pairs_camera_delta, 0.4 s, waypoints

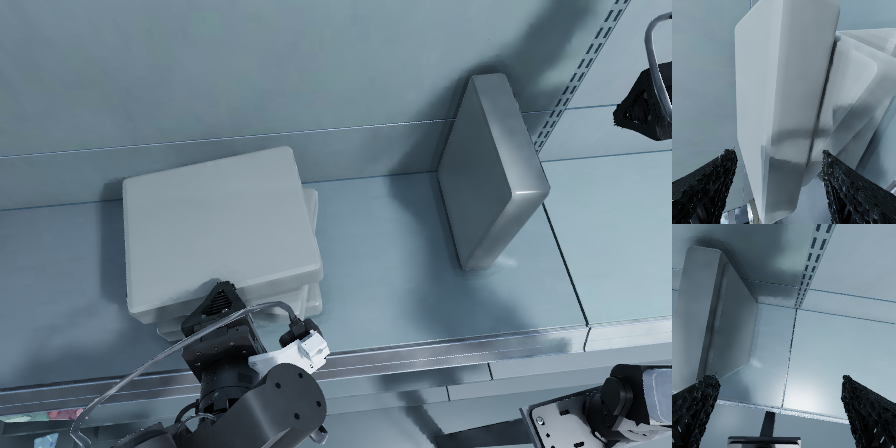R 349 -124 476, -12 -1 99, 97 -22 12, 94. L -119 99 515, -17 -58 80, 19 77 60, 66. Camera 677, 0 -46 -89

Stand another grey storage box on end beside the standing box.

R: position x=+0 y=+0 z=+0 | L: position x=-28 y=+5 z=-3 rotation rx=-1.2 ry=-5.8 rz=+2.9 grip=-1
